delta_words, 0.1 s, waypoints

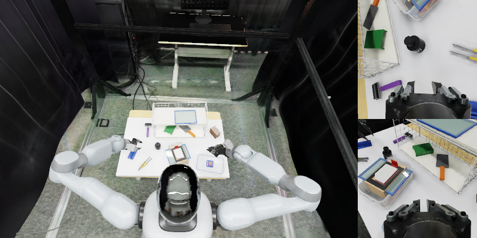R 217 1247 611, -53 72 45, 65 0 76, 15. L -258 1332 679, 36 84 40, -26 50 -83, 37. Camera 1406, 1 82 57, 100 -1 0

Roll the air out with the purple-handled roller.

R up 1 ccw 1 close 1 L right 3 down 5 away 24 tipaway 3 cw 10 tipleft 9 open 1
